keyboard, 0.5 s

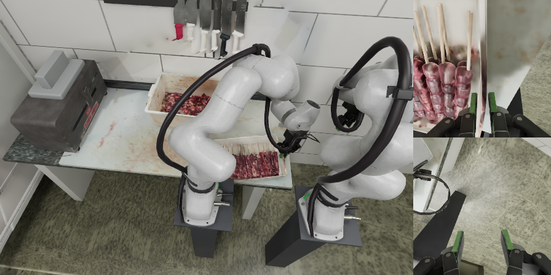R 645 903 712, 0 100 -1, 92 0 39, 56. L 421 1139 698, -20 96 -21, 96 23 14, 19. Camera 1189, 0 81 58, 100 -1 0

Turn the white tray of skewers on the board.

L> d3 w2 x19
